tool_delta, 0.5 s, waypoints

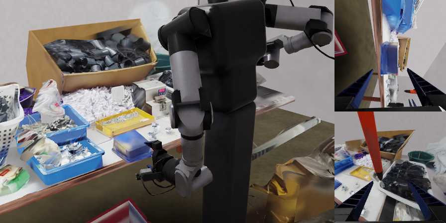R 225 552 1917, -86 24 45, 46 1 89, 103. L -78 782 1440, -64 6 77, -9 -100 1, 100. Camera 816, 0 38 92, 100 0 0

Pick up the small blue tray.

L500499540500500500501
